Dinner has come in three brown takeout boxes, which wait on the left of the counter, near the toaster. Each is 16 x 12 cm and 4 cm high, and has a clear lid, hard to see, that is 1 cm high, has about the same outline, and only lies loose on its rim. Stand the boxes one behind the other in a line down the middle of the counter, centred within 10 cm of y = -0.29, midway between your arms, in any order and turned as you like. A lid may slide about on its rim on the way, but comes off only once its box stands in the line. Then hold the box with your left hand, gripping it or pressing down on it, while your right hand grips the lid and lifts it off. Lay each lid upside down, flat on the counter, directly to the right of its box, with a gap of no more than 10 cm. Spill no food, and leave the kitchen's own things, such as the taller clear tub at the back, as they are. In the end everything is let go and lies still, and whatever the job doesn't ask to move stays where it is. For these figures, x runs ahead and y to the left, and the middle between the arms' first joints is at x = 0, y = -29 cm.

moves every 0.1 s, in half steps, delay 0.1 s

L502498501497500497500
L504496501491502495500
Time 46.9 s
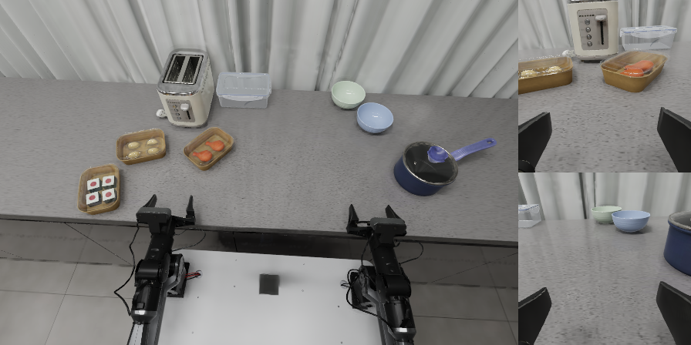C558 R581688336503518598600499497099 L436690346502519598600506497100

L509488505483502488489
L514478509475502481489
L517470514470500477485
L519468519466500476490
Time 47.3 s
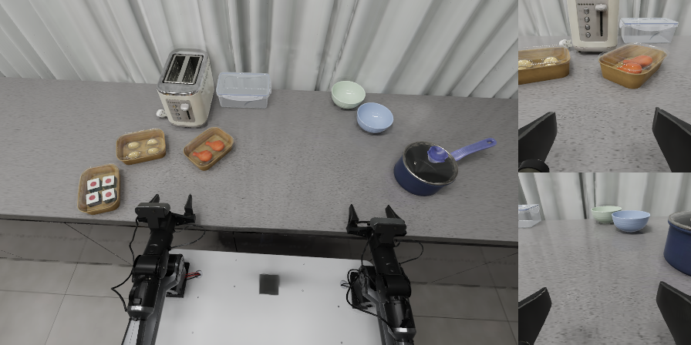C558 R581688336503518598600499497099 L437690347503529596600500497088

L520472523462496475485
L518472527462494475489
L519474533461488477484
L517476537461484479489
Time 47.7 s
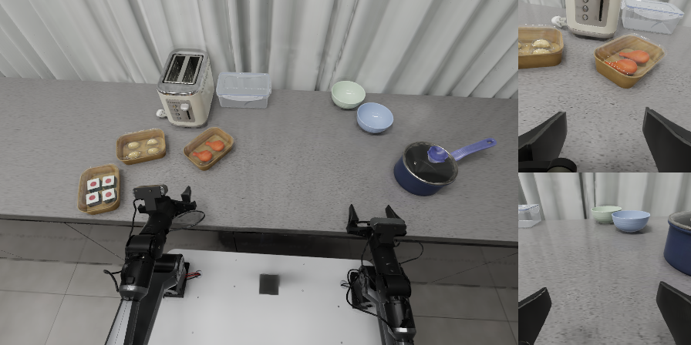C558 R581688336503518598600499497099 L440685351507550586599485501066

L517480544461478483484
L512480548464472488489
L512482554466470493482
L513486557468468496487
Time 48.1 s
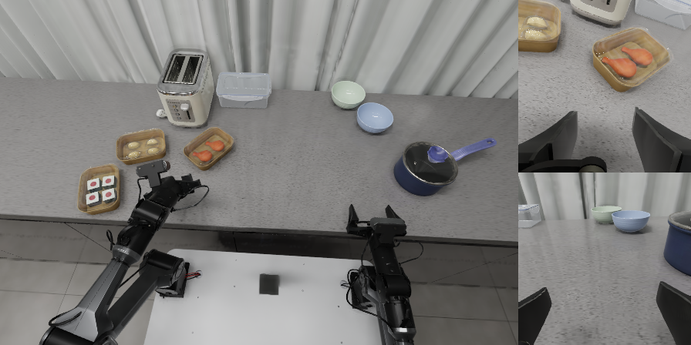C558 R581688336503518598600499497099 L443682357503565576596477515048

L516490560471464499482
L515494562472462503488
L517496563477460507482
L515498556482462509487
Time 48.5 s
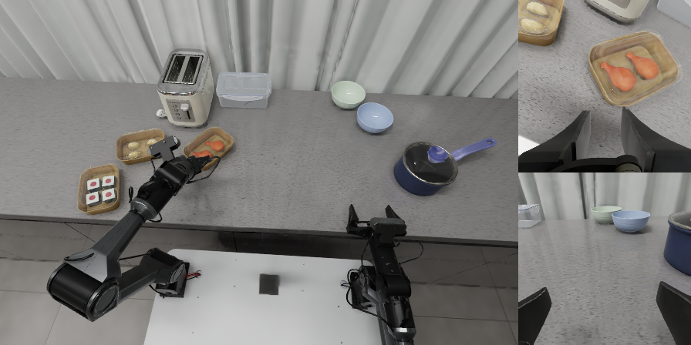C558 R581688336503518598600499497099 L448682369493577563590478536024

L506496540490468511493
L500494527494472513492
L496492520496476513493
L492488516498478514500
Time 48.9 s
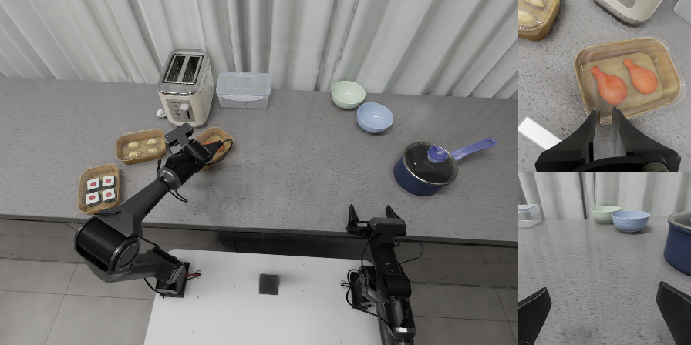C558 R581688336503518598600499497099 L454685379483581555583482552005

L488486511498480514500
L484484505499482515500
L477482499500484513500
L477480499500486513495
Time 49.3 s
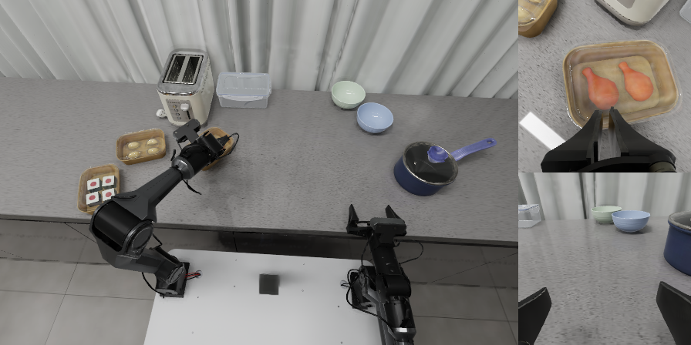C558 R581688336503518598600499497099 L457686382479582553580484558005

L477478499499486515495
L477480499501486515500
L477478494501486515500
L471476491502488513500
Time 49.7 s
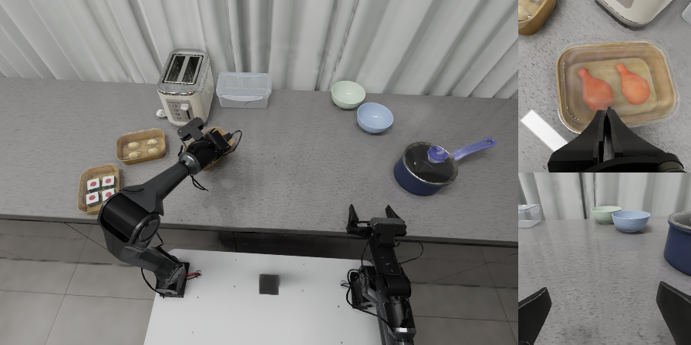C558 R581688336503518598600499497099 L459687384475582552577485561000

L468472488502492513500
L467472485502492513500
L467472485502494513500
L467472485502494513500
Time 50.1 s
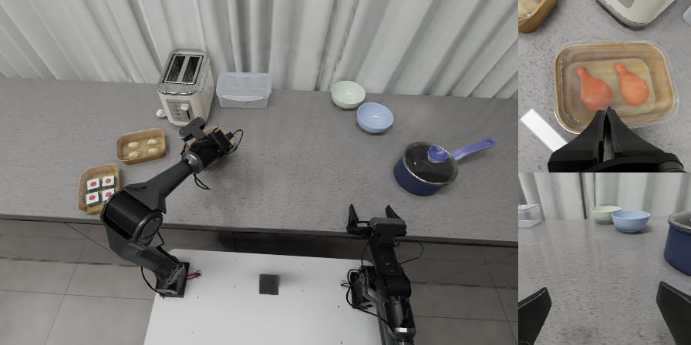C558 R581688336503518598600499497099 L459687385475582552577485562000

L469476486501494511500
L477480488499494508500
L486486491501496504500
L491494495
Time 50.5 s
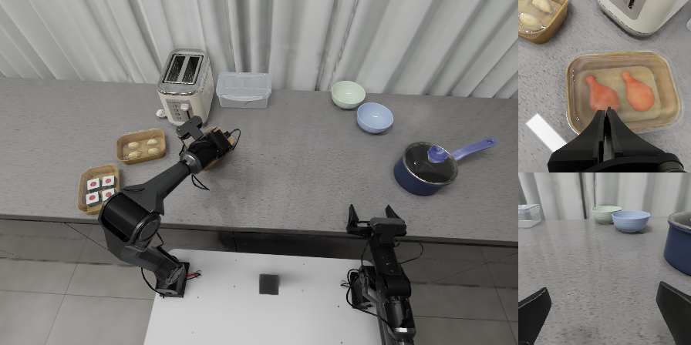C558 R581688336503518598600499497099 L456684384470580552576488563000

L497498497
hold
L499504497
L501504498
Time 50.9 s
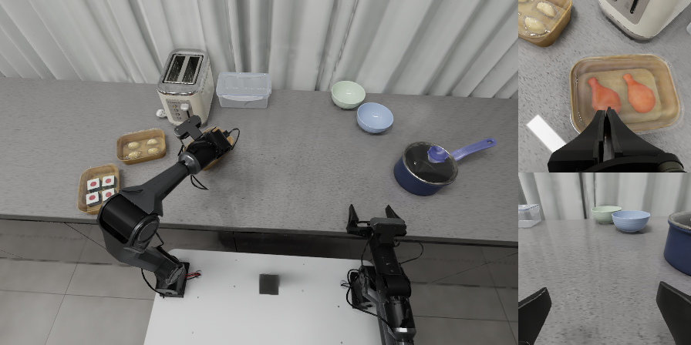C558 R581688336503518598600499497099 L455683383469580552576488564000

L500504500
L500504500
L498504499
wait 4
L488506498497496501500
L476512496495494503500
L452520493491488508500
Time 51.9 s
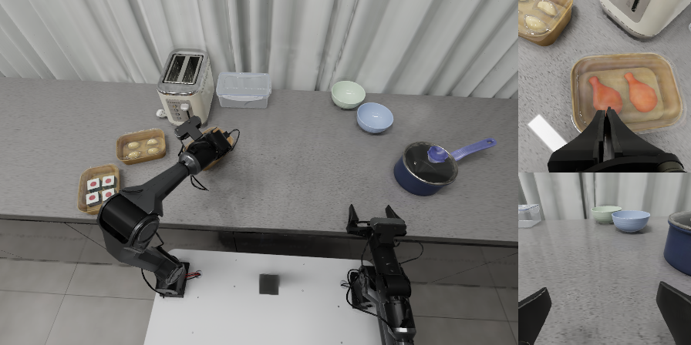C558 R581688336503518598600499497099 L454684383469580551576489564000

L434528491491484510500
L424534488488482511500
L424536488487484513500
L442534491491488510500
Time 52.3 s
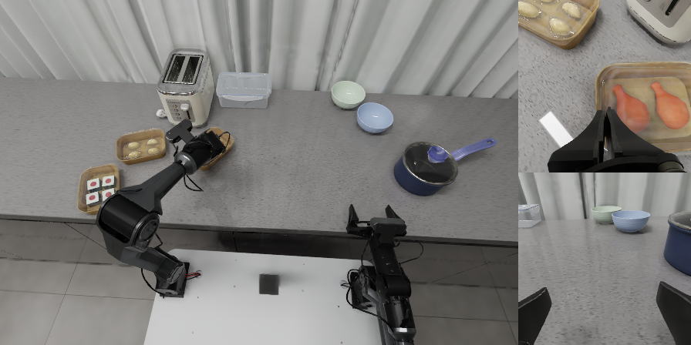C558 R581688336503518598600499497099 L443689381460581543570496572000

L461532496491492508500
L481530500494496504500
L493528502
L496522501
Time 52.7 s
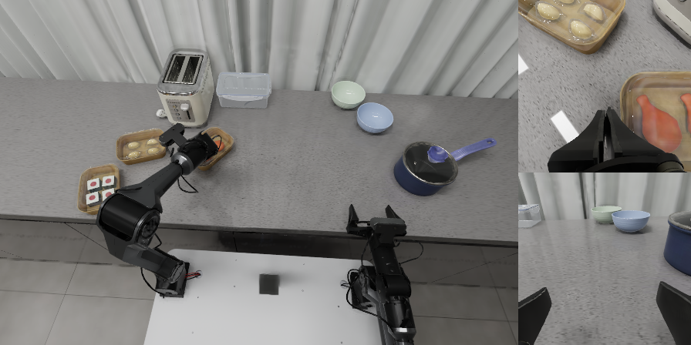C558 R581688336503518598600499497099 L439692380457581540568500573000

L496516501
L496512501
L496510501
L496510501
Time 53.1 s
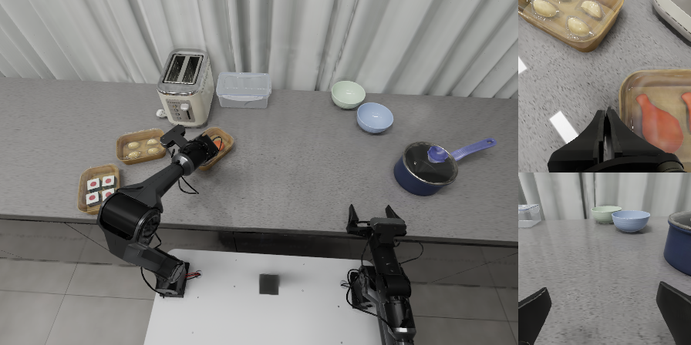C558 R581688336503518598600499497099 L439693380457581541568499573000

L496510501
L498508499
L498504499
L498502499500500500540
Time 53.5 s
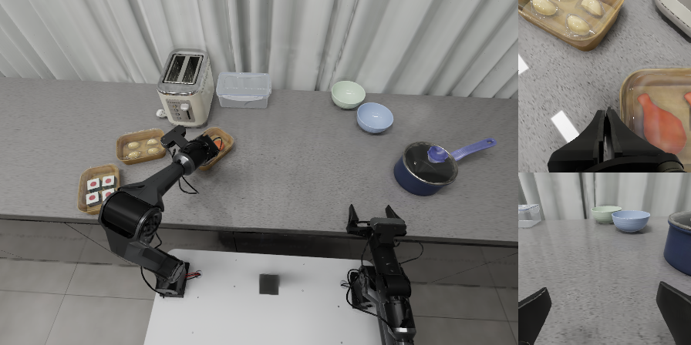C558 R581688336503518598600499497099 L438694380456581540568501574000

L498500499500500500540
L500500500500500500540
L500498500500500500540
L500498500500500500540
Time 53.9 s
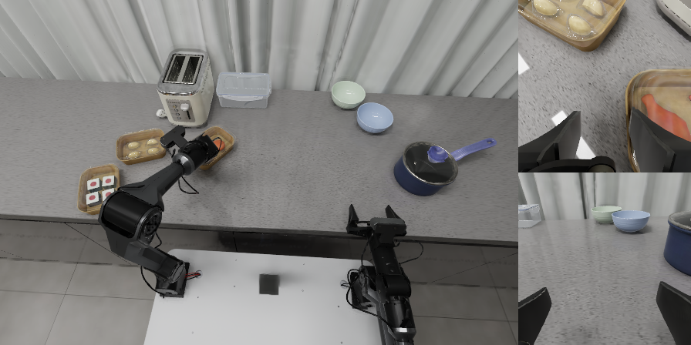C558 R581688336503518598600499497099 L438694380456581539567501574052

L502500501500500500529
L502500501500500500512
hold
hold
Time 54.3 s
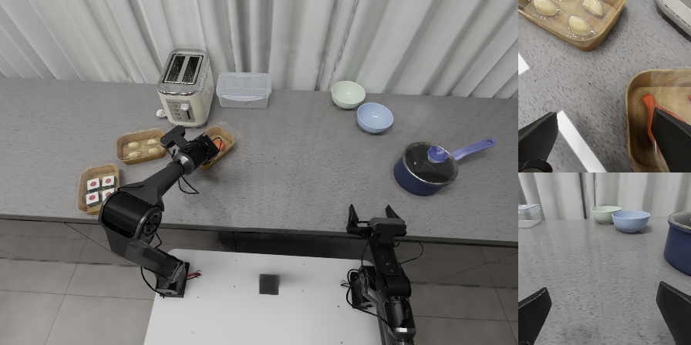C558 R581688336503518598600499497099 L438694380456581539567501574088

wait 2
L503500503503500497491
L506504506504500495491
L510508514509500492474
L513512519512500489478
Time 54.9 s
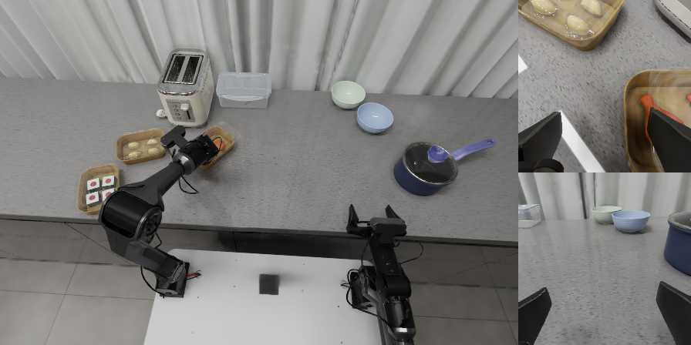C558 R581688336503518598600499497099 L439695381457581540567499574075

L513522519512500489472
L511528516512502489482
L508532513509502490479
L506530513509500492488
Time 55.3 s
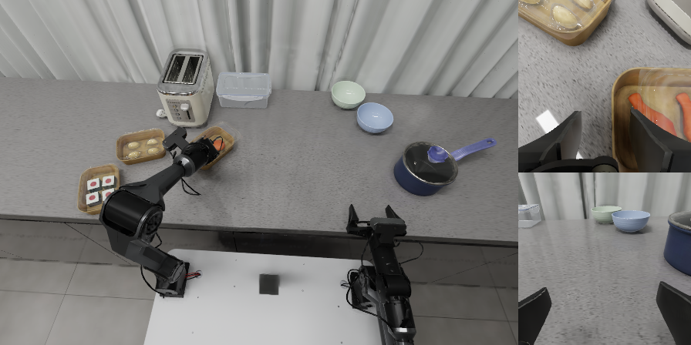C558 R581688336503518598600499497099 L441698384462580545567491574039

L504520508506500494493
L503512505
L501506503503500499470
L502502501501500498471
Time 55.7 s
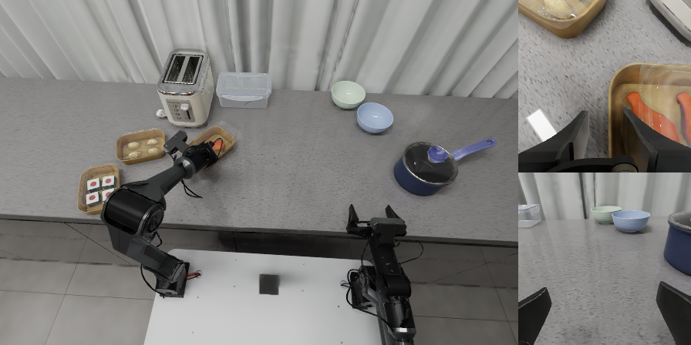C558 R581688336503518598600499497099 L441701385464580548566486573016

L500502500501500498485
hold
hold
hold
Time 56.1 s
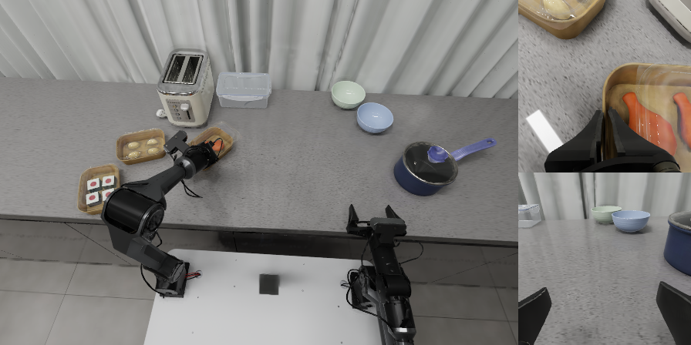C558 R581688336503518598600499497099 L441701385464580548566486574003

L501494498
L501488498
L501472498
L501456498
L501452498
L500454500
L499466502
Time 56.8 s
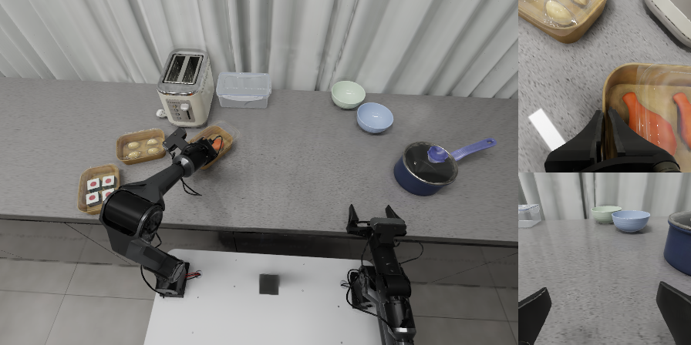C558 R581688336503518598600499497099 L441698385464581547567487574003

L501476503
L501480503
L501480503
L501480503
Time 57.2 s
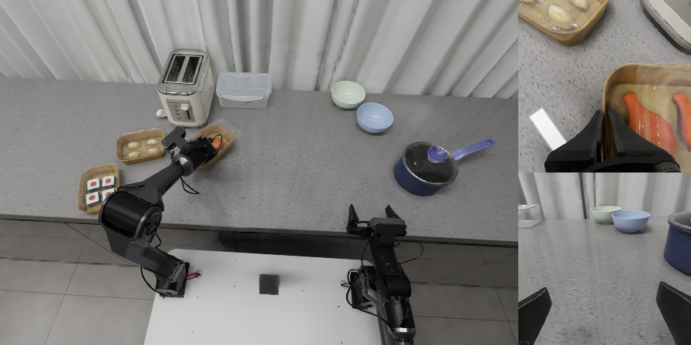C558 R581688336503518598600499497099 L441697385464581546567488574003

L503480503
L503484503
L501492503
hold
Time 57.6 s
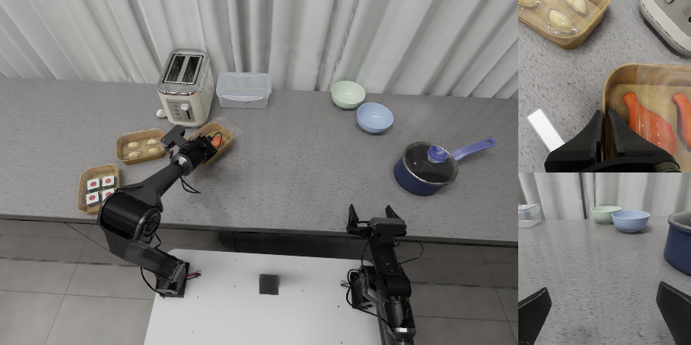C558 R581688336503518598600499497099 L441694385464580547566486574003

hold
hold
R495496509494498504500 L508498507500504500499
R490492518488498511500 L515498513500508500499
R477480539482496523500 L529500528500514500499
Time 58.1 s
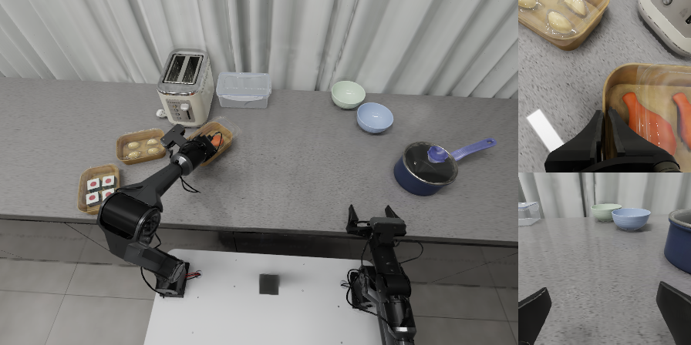C558 R581689337503522598600499497099 L442694386464580548567486573003

R466456558480494536500 L544502540499520502499
R451430585482496549500 L560506553499528502499
R442420605483500558500 L576506565500536500499
R438424619488504561500 L584504572500540500499
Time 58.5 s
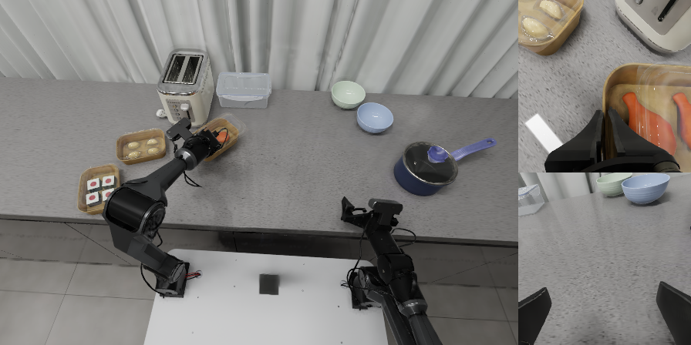C558 R574688347492541591597522499099 L448693393469580552575487565003

R434428626492506563500 L588502573500542500499
R433434627498510565500 L590500572503542499499
R432436629500512565500 L592498572503540499499
R432440629503512566500 L592496572503540497499
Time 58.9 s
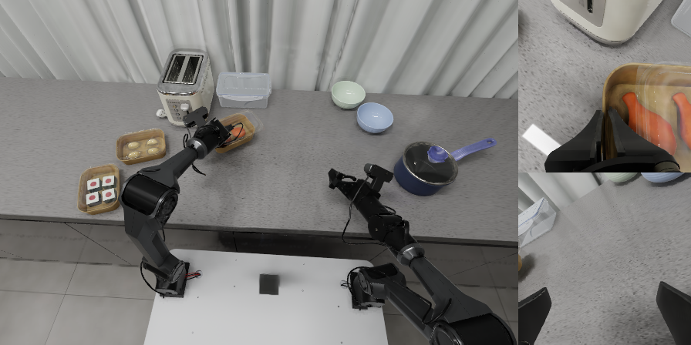C558 R565685363483546587587549491099 L458693403478580555585489551003

R432444629505512569500 L594494573503540497499
R429442628509510568500 L594494573506542496499
R427440627509510568500 L596492574506542494499
R427440627510510571500 L596492572506542494499
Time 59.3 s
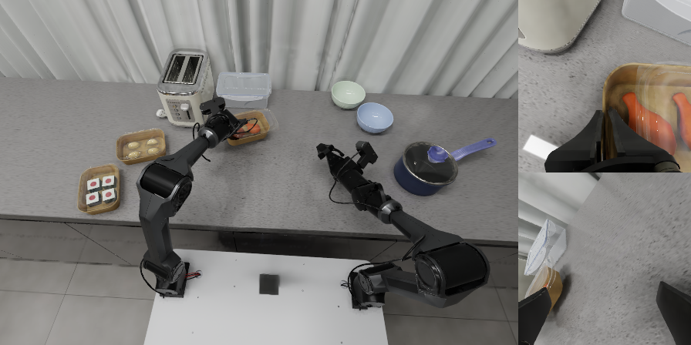C558 R555686383476545586562575477099 L470695414488582557594491533003

R427440627512510571500 L595492571507540492499
R433438615516508568500 L583498561509534492499
R441434603517508563500 L572502551509530492499
R456426576518504548500 L556502535509520490499
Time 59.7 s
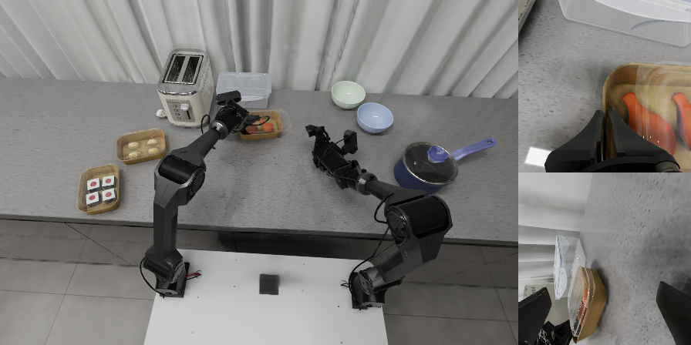C558 R544690402470539587528591469099 L482699424499583556598491515003

R464418558520502536500 L544502525509516490499
R478412535522500522500 L531504514508510490499
R485408520523498512500 L525504508507508492499
R492406512523498507500 L520502504506506494499
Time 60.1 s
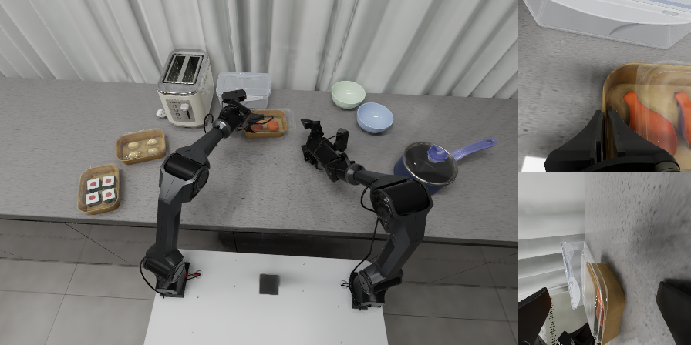C558 R540693410467535588511594467099 L486700427504581558599489509003

R493404508523498506500 L516500501504504495499
R493404508524498504500 L516500501504504495499
R493406508524498504500 L515500499504504495499
R496416507520498502500 L515500499504504495499
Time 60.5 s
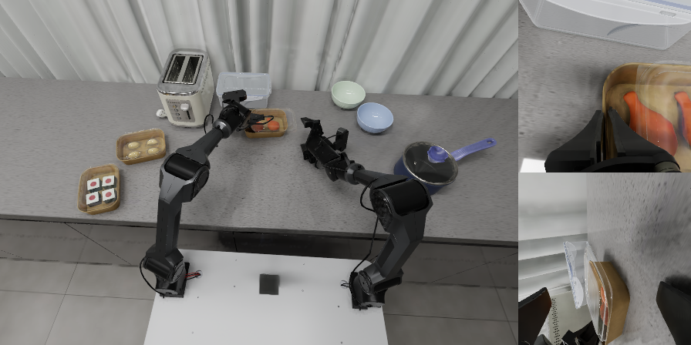C558 R540691410467533588510594468099 L487701428505581559599488508003

R497436503516498501500 L515498499503504497499
R500466500508498501500 L511498497
R501488498 L509496497
L509496497
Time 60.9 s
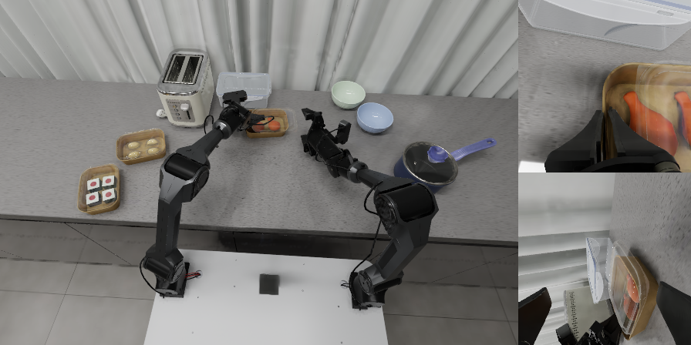C558 R539682411465525590509597477099 L487701428506580559599487507003

L507496498
R504504501 L505496497
R504502501 L503496499
R504502501 L503496499
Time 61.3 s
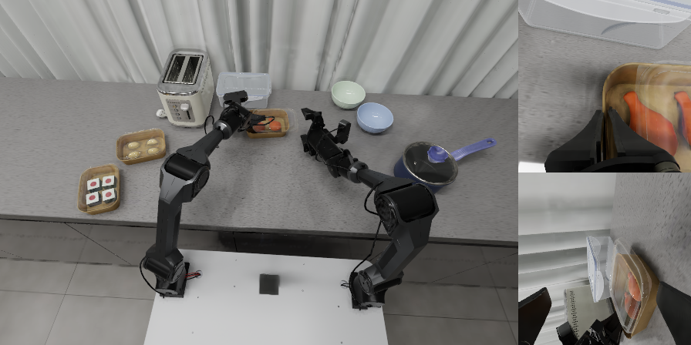C558 R538681411465525590509597477099 L488701428507580559599486507003

R504502501
hold
hold
L497498501
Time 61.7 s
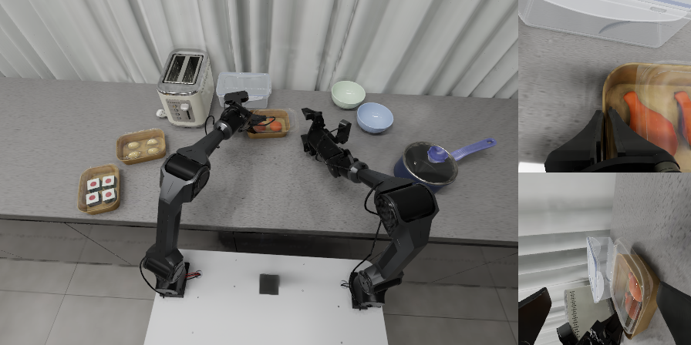C558 R539681411465525590509597476099 L489701428507580559599486506003

L497498501
L497498501
L497498501
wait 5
R495508509
R492516516
R485526533503500499500
R479538544
R475530551
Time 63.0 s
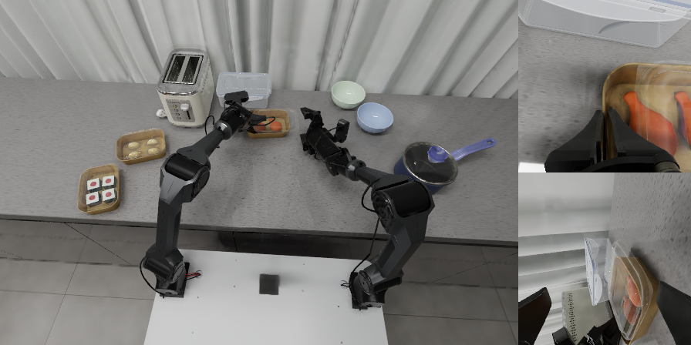C558 R538685416465526590510597476099 L489701428507580559599486506003

R473518550
R471504549
R472500548
R477502539
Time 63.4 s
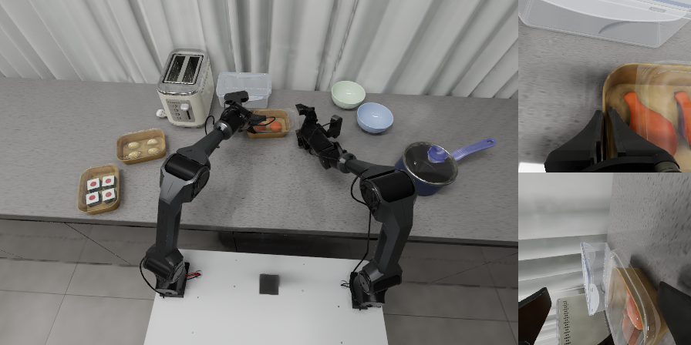C558 R535687425465524591509597477099 L489701428507580559599486506003

R480502529
R485500514500500500460
R488498504501500503460
R490494499501500503460
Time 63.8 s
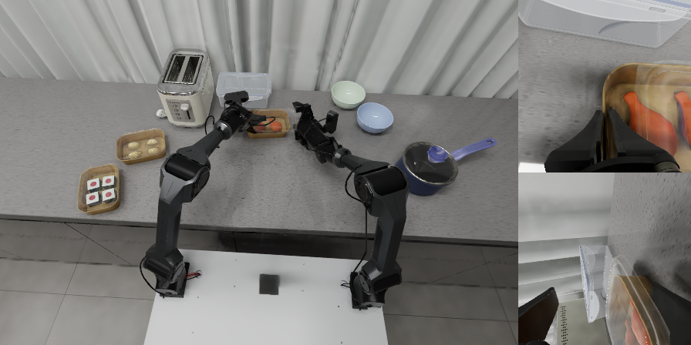C558 R533689428466525591510597477076 L489701428507580559599487506003

R490494499502498501460
R490490499502498501460
R490490497502498501462
R490492497502500501478
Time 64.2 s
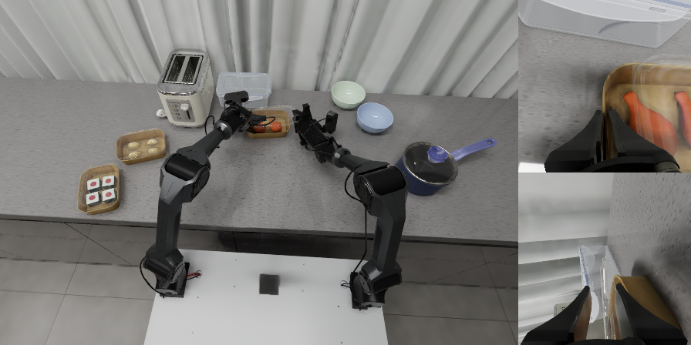C558 R533689429466525591509597477010 L489701428507580559599487506003

R492496498502500501490
R497496497502500501491
R499498497501500498491
R507494498505500497491
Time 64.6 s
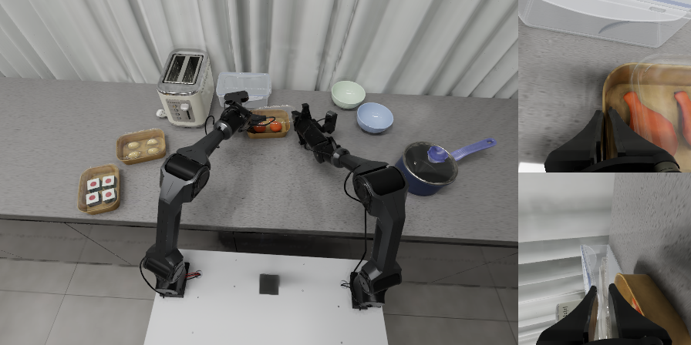C558 R532688429466524591508597477009 L489701428507580559599487506003

R514490496509500497491
R529480495516502495491
R545472492521506492491
R561464493520508492491
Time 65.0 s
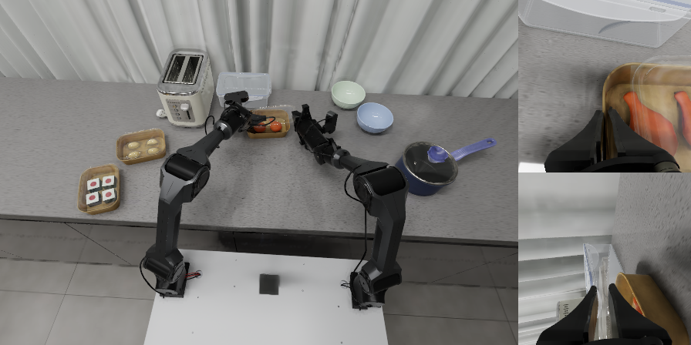C558 R533688428466521592511598482009 L489701428507580559599487506003

R570458493515512494491
R571456494509512497491
R568454493507512498491
R559450494502512501491
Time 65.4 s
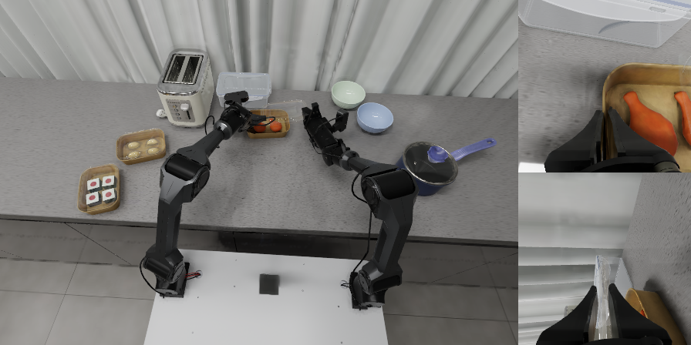C558 R543680427471514595514598489009 L489701428507580559599487506003

R551450493497510501491
R540460494495508503491
R532468498497506503491
R523480501
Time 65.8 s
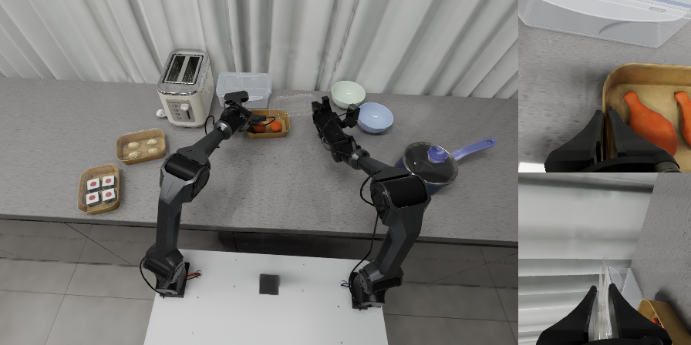C558 R549673426475515596514598488009 L489701428507580559599487506003

R516488503
R511494504
R511496504
R511494504
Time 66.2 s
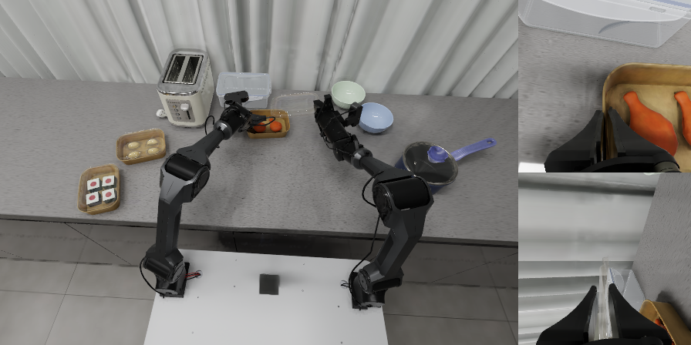C558 R550672426475516596513598487009 L489701428507580559599487506003

R511494504
R510494503
R506496502
hold
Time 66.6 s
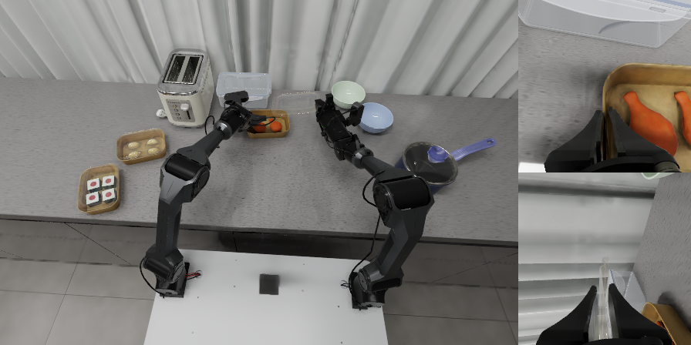C558 R551672426476515596513598487009 L489701428507580559599487506003

hold
hold
R500490500502498486491 L500500500500500500523
R500478500505496472491 L500500500500500500523
R500460500509492440491 L500498500501500498516
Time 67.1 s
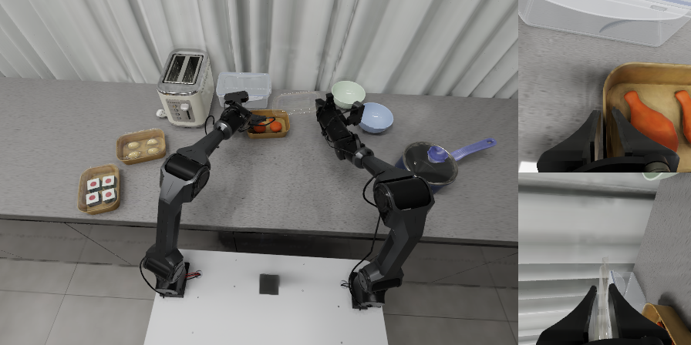C558 R551670426476516596517598488009 L488702427507581558599488506023

R500446500513490416491 L503494503
R498444499515486397491 L501482503
R496450499513486389491 L501468503
R494468498510484385491 L496444501
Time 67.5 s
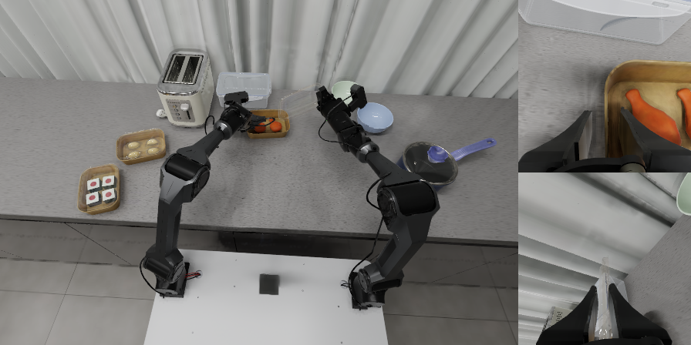C558 R551660427476520595562578499009 L488701427507581558599488505025

R490482497506484384491 L489420501
R484498497503482383491 L471410493503506499500
R480510496500482384491 L455410483502512501500
R480524496496480385491 L428428468499516502500
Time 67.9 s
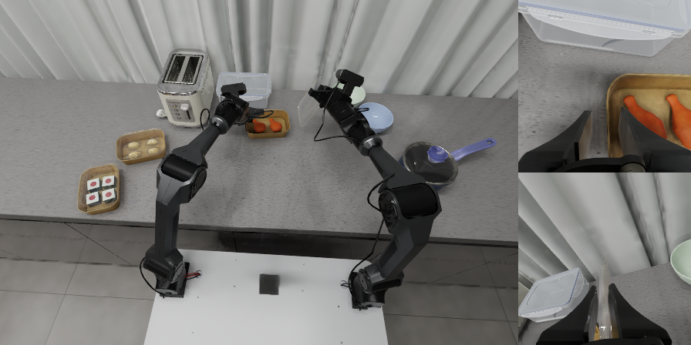C558 R551655427482529594596525510009 L484690426508581558599489502025

R482538496491478386491 L409446457495516503500
R482560498485478386491 L394472451492512504495
R484580499480478386491 L389488447491508503495
R486598498476478387491 L389500447491502501494
